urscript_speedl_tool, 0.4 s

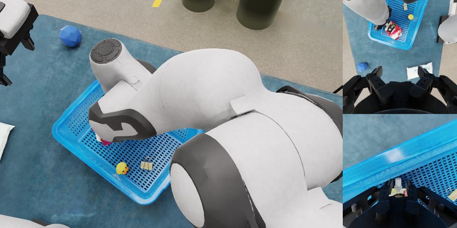R -115 862 402, 6 100 3, 51 -1 -86, 31. L -319 555 374, -1 100 2, -34 1 -94, 85. Camera 892, 0 91 42, 100 0 0

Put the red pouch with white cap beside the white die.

speedl(in_tool([0.000, 0.001, 0.000, 0.01, 0.01, 0.00]), a=5) # right
rq_move(254) # right
speedl(in_tool([0.000, 0.001, 0.000, 0.00, 0.00, 0.00]), a=5) # left
rq_move(0) # left
